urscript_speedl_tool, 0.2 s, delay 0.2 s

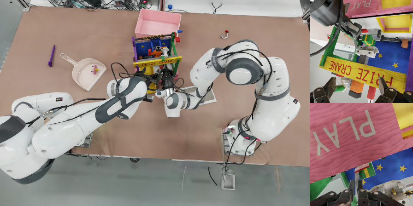R 73 956 586, -13 -3 99, -93 -33 -13, 7. L -14 826 483, 37 34 86, -92 26 29, 75. Camera 1090, 1 95 32, 100 -1 0

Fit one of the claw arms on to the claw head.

speedl(in_tool([-0.001, -0.002, 0.008, 0.01, 0.01, -0.01]), a=5) # right
rq_move(255) # right
speedl(in_tool([0.000, 0.000, 0.000, 0.00, 0.00, 0.00]), a=5) # left
rq_move(26) # left
